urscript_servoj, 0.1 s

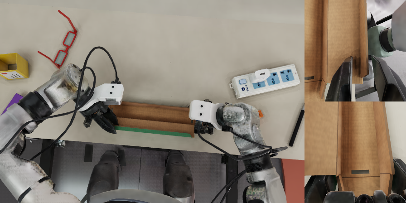R joints -32 -46 29 7 10 13 73, 261 -95 12, -3 68 -73, 100 2 -2, 51. L joints -73 66 -78 3 -54 38 -79, 204 94 80, -46 -60 -65, -82 0 58, 23. Camera 132 -12 852, 19 3 -98, 14 -99 0
servoj([-0.5605, -0.8040, 0.5073, 0.1167, 0.1760, 0.2309, 1.2706]) # right
rq_move(96) # right
servoj([-1.2764, 1.1548, -1.3647, 0.0563, -0.9475, 0.6563, -1.3716]) # left
rq_move(184) # left

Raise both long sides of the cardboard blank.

rq_move(121) # right
servoj([-1.2757, 1.1589, -1.3649, 0.0524, -0.9481, 0.6645, -1.3616]) # left
rq_move(180) # left
